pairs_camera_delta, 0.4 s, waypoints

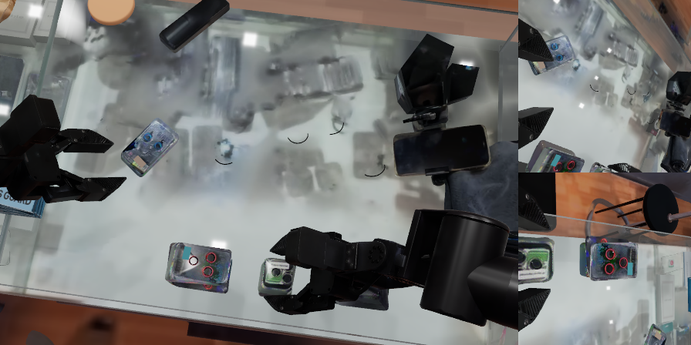R 24 160 1019, -62 18 76, 14 -93 33, 68. L -220 -11 969, 62 -1 79, 38 88 -29, 55. Camera 1061, 0 -32 -95

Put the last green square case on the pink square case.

R: position x=+0 y=-9 z=-28 rotation rx=+0.1 ry=+0.2 rz=+0.7 grip=+16 | L: position x=+0 y=+0 z=+0 rotation rx=+0.0 ry=+0.0 rz=+0.0 grip=-1
